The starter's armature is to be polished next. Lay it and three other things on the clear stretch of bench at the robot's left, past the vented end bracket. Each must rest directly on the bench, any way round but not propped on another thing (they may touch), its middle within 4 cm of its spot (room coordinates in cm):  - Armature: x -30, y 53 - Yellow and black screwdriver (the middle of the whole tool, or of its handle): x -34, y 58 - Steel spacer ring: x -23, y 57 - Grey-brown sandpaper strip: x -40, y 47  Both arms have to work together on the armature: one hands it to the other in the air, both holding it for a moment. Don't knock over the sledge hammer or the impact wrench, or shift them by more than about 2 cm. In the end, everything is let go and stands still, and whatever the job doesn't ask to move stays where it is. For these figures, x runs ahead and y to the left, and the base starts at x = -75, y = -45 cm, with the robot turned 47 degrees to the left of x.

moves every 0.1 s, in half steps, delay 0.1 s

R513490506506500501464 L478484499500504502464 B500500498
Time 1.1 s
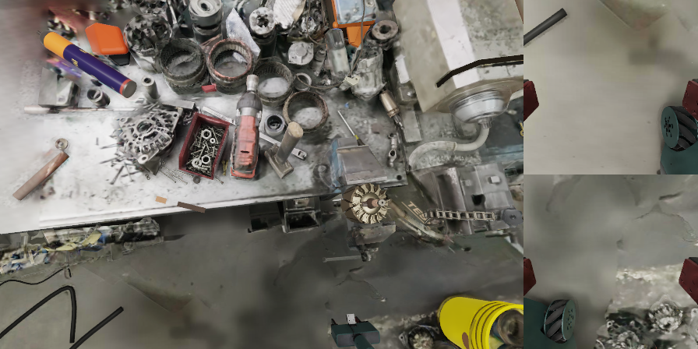C577 R597842181498598520600501507086e615739100 L395843136493598520599504514086e401732059 E500537

R530482506510500503464 L456468499500508504464
R549470512513500506478e575474483 L428450493499514508479
R563460516517500506494e595462481 L408434491499518510495
R577454517522498505500 L398428490497520510500
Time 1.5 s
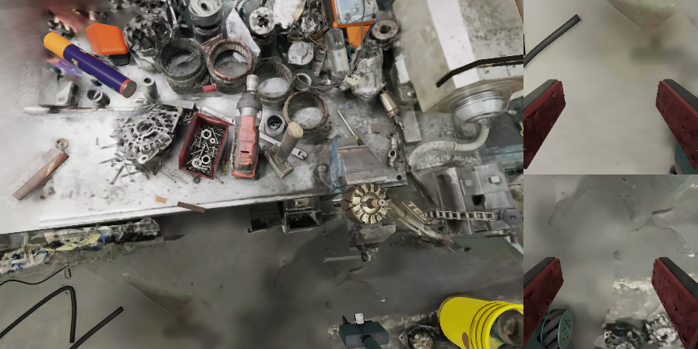C577 R607835185494595532600504508051e626734097 L381833135490597520599509506052e390727056 E500537

R580450520525498507500 L396426490497520510500
R582448522525500507500e589440480 L396424492497520510500
R582446522525500507500e592434489 L396424492497520510500
R584446520526496505500 L396424490497520512500
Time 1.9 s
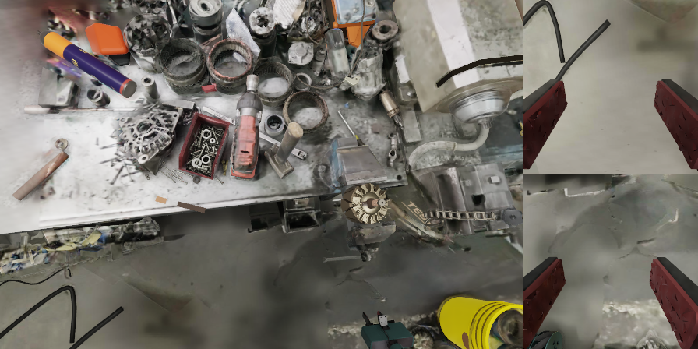C577 R623823190488586550599508510050e643723092 L357816133486597519598516492051e369713053 E500537

R582448520525500507500 L396424490497520510500
R580444524523498509500 L395424489497520510500
R578442521521498507500e562440507 L400426490497520510500
R578438521521496507500 L400428490497522510500
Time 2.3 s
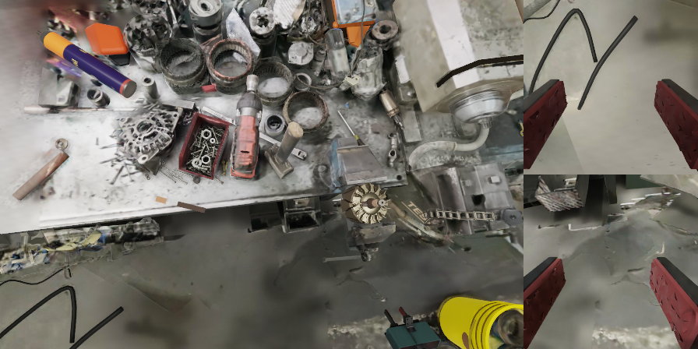C577 R639809196483574565598513512050e656710092 L334800131481596520595523478051e353694053 E500537

R572436519519492506500 L401428488497520510500
R570430520515492508500 L401424488497518510500
R564426520511490509500e564420542 L403424488497520510500
R558420521507486509500e563412550 L410416493495518509500
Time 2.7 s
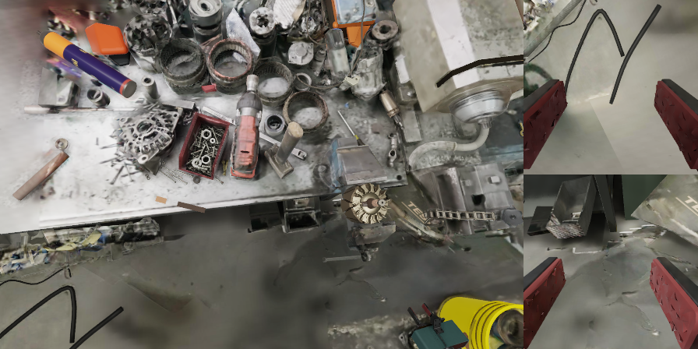C577 R653794201473563572596518520050e668696097 L312783129477595522588530464051e346675054 E500537

R554420519505486509500 L422408499495516509500
R548416518503482506500 L445394506495516509500
R544412517499480506500 L464384512493512509500
R538410517497478508500 L492380519491510509500
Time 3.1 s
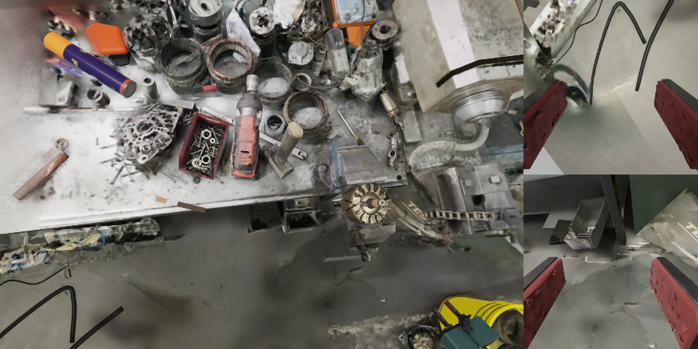C577 R662775205459560569591524533050e678676109 L297759130471594520581535453051e345664054 E500537

R532408516493476507500 L513378526491508509500
R525406513489476505500 L532384532493506507500
R521404513489474505500 L546388536493504505500
R515404512485470506500 L562400542492506503500
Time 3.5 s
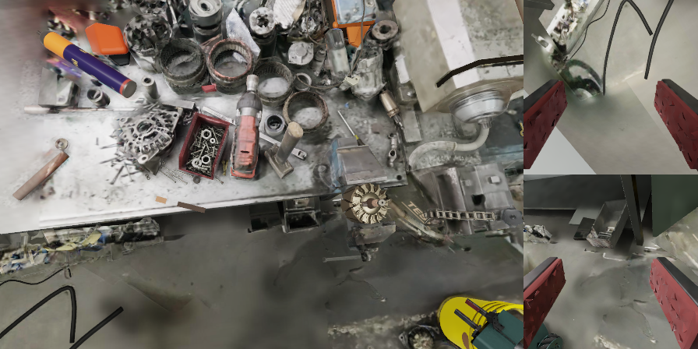C577 R667755208444561556582532548050e682658124 L303733136467593515578536449051e344662055 E500537

R511402511483470504500 L571406547492508503500
R505400511484472502500 L586424555492512499500
R499404508482472502500e485452555 L598438560492512497500
R493402509484474498500e485456541 L606458561495512493500
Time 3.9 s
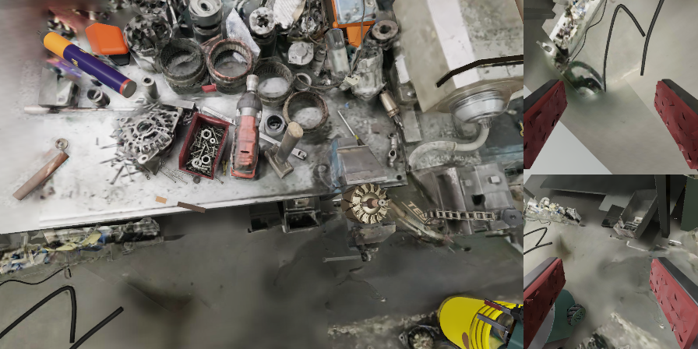C577 R667734209431565533569542559050e680645136 L321716146468594511575532443051e336666069 E500537

R489404509484478496500 L611470566495514491500
R482400512489482495500 L613474566495516491500
R475404509487484490500 L615478566495516491500
R469404508490488487500 L615480564495516491500
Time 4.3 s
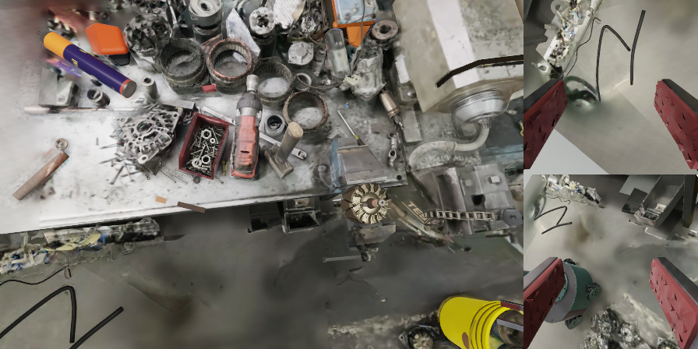C577 R663714211431571514562547563050e677635141 L345710159476597510573525436051e328671098 E500537

R463406508492492485500e484454482 L615478564495516491500
R455412505494496481500e483452472 L615478564495516491500
R449414504496500479500 L615478564495516491500
R443418503499504476500 L615478562495514491500
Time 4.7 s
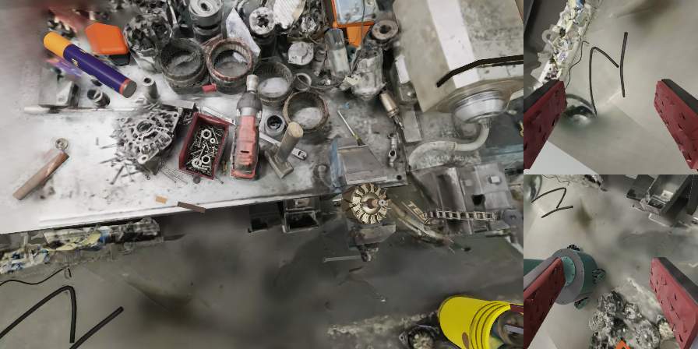C577 R653695211441580508566543562050e672623137 L370706173484598508568517428051e330668129 E500537

R439422503499506474500 L613478562495514491500
R435426502501508472500 L614478560495514491500
R431432502502512468500 L614478560495514491500
R428436499504514466500 L614480560495514493500
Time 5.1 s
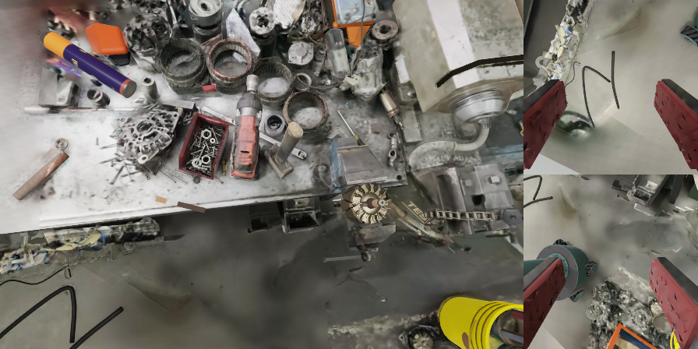C577 R638680211460591511578528555050e661608131 L395701187492600505562509422051e341659154 E500537

R428438499506516464500 L616480560495514491500
R434446498506514468500 L610480557495514491500
R440452499505512472500 L603482552495512493500
R456464501504510480500 L578486539496510496500
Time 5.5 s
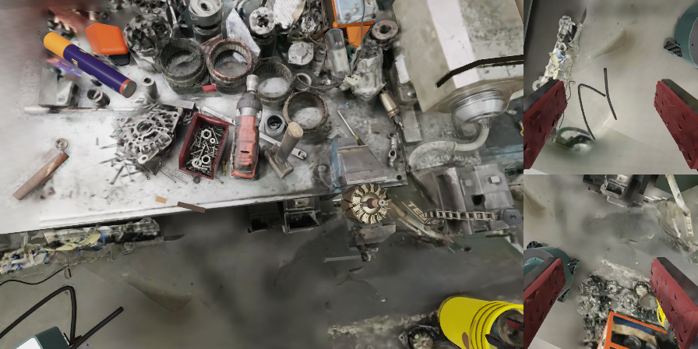C577 R624669211484597517588506546050e644593126 L418696199499600501556502417051e356651169 E500537

R470474500502506484500 L555492527498508496500
R486486500501504492500 L529498511
R496494502 L508500501
hold
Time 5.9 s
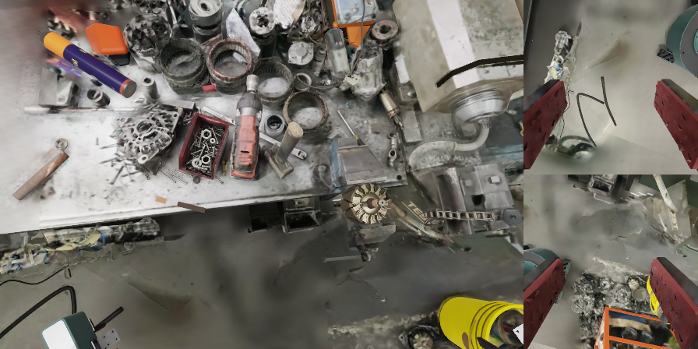C577 R619666210491598519590500544050e635588125 L425695203501600500554500416051e363648174 E500537

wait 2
B505499501
B510498503
B515496504
B517496504
B518495505
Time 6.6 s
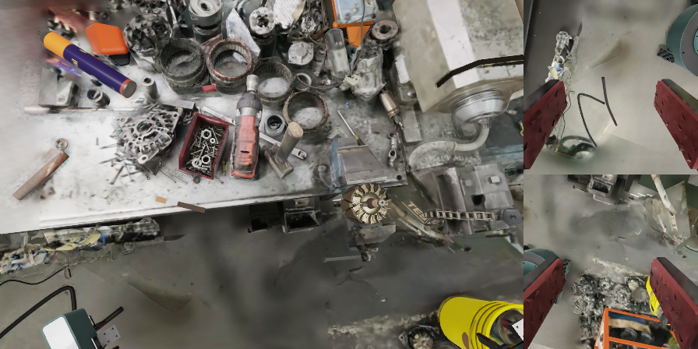C577 R619665214491598519590500544050e635588127 L425695205501600500554500416051e363648176 E500537

B518495505
B518495505
B518495505
B518495505
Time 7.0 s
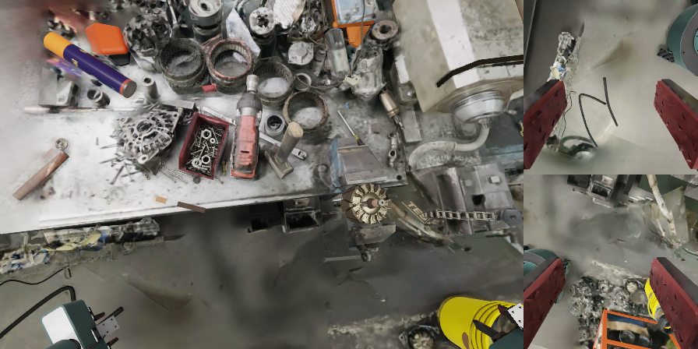C577 R618665220491598519589500545050e635588134 L424695209501600500554500416051e362648180 E500537

B518495505
B518495505
B518495505
B518495506
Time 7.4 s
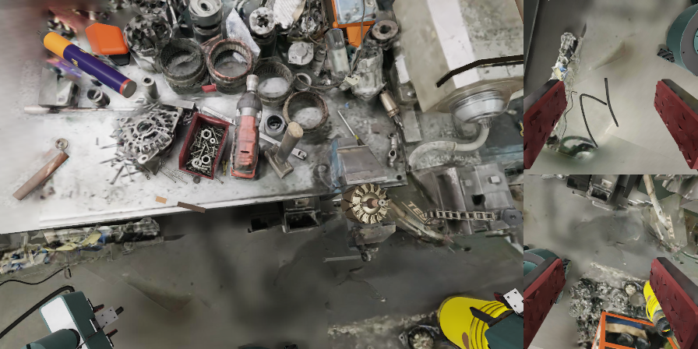C577 R617665226491598519589500546050e635588140 L423695213501600500555500417051e362648183 E500537

B518496506
B518496506
B518496505
B518495505
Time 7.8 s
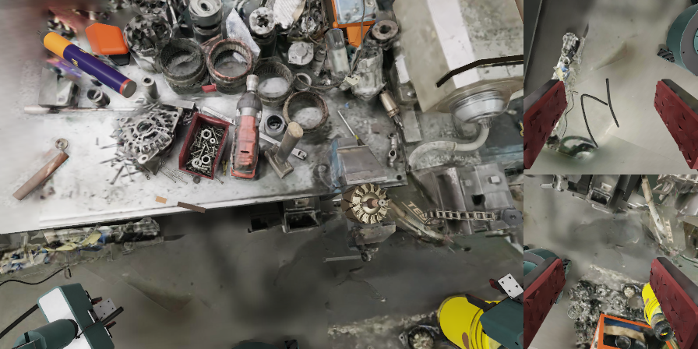C577 R616665232491598519588500547050e635588146 L422695217501600500556500417051e361648187 E500537

B518495505
B518495505
B518495506
B518495506
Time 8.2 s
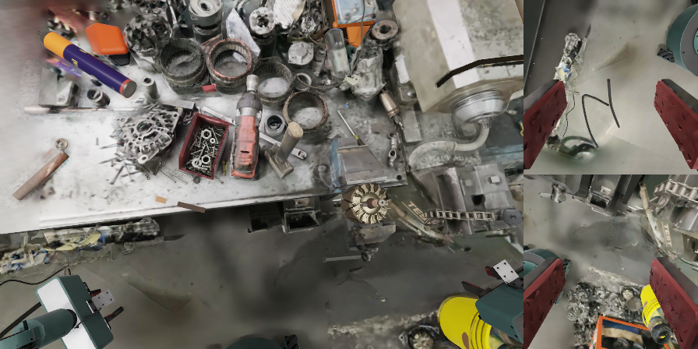C577 R615665238490598519588500548050e634588152 L421695221501600500557500418051e360648190 E500537

B518495505
B518495505
B518495505
B518495505
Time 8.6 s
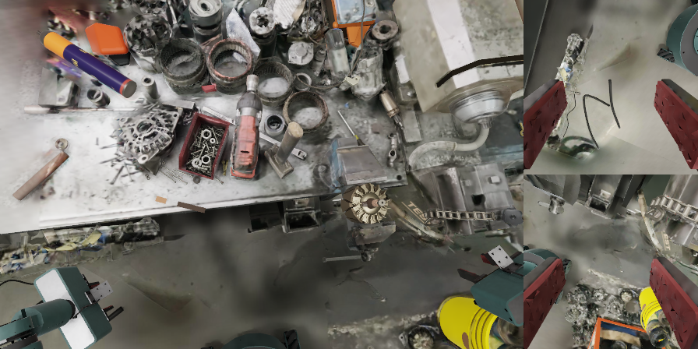C577 R613665244490598518587500549050e634588159 L420695225501600500558500419051e359648193 E500537

B518495506
B518495506
B518495505
B518496505
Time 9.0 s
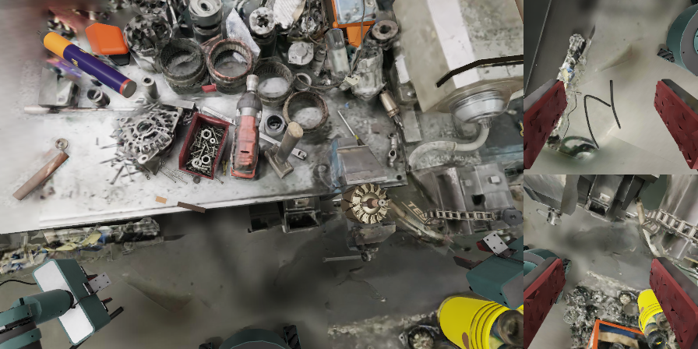C577 R612665250490598518587500550050e633588165 L419695229501600500559500419051e358648197 E500537

B518496505
B518495505
B518495506
B518495506
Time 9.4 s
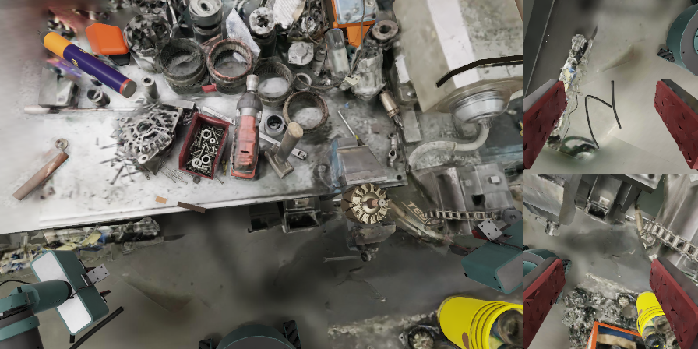C577 R610665256490598518586500551050e633588171 L417695233501600500560500420051e357648200 E500537

B518495505
B518495505
B518495505
B519495505
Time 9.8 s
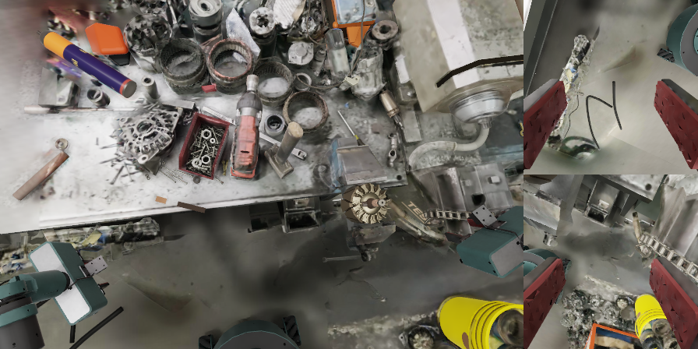C577 R609665262490598518586500551050e632588178 L416695237501600500561500420051e356648203 E500537

B519495505
B518495506
B518495506
B518495505
